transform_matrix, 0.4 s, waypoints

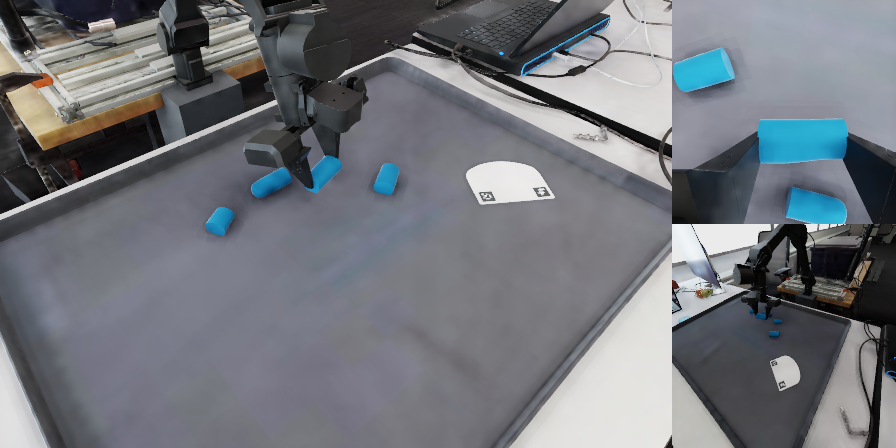R 457 -42 63, 29 8 -95, 26 -97 0, 54. Camera 842 -363 466, -52 47 -71, 66 75 1
matrix: 0.922 0.256 0.292 0.457 0.243 -0.967 0.080 -0.042 0.302 -0.002 -0.953 0.063; gripper: 0.054

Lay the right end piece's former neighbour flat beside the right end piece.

matrix: 0.953 0.043 0.301 0.368 0.041 -0.999 0.015 -0.076 0.302 -0.002 -0.953 0.052
